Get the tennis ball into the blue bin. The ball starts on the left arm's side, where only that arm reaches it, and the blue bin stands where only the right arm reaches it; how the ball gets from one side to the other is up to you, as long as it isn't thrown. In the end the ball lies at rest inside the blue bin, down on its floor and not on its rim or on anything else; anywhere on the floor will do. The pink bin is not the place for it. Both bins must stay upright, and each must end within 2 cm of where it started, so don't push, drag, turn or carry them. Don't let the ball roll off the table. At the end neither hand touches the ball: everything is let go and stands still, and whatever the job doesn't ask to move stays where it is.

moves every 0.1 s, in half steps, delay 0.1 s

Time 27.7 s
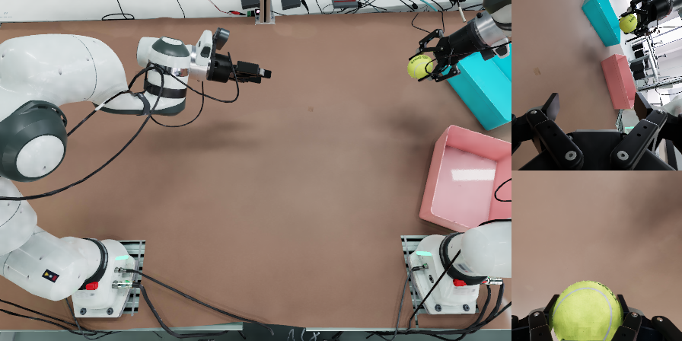C571 R623703394448585502534523409068e642592287 L509696385594535500531415457088e402604300

R680512532497496458490 L503502503
R681516535495496457490 L503502503
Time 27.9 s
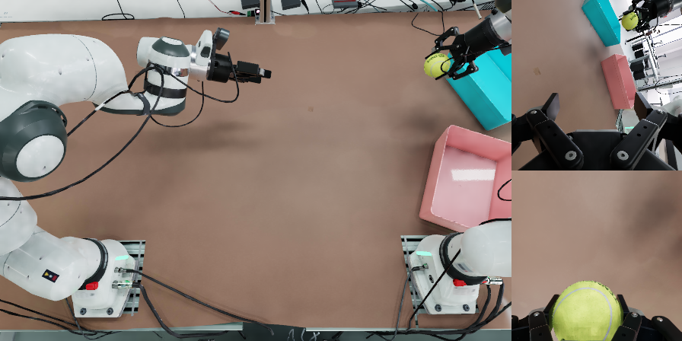C571 R635703394456590502536520409068e643592287 L509696385594535500531415457088e402604300

R684520540495496457490 L503502503
R687526543495496457490 L503502503
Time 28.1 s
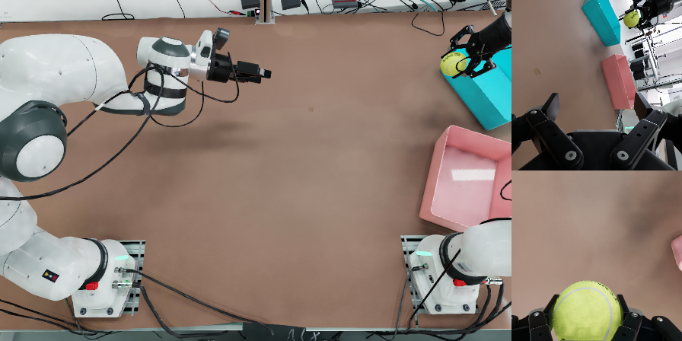C571 R648703395465594502538516409068e645592287 L509696385594535500531415457088e402604300

R691528546494496455490 L503502503
R694528549496496455490 L503502503
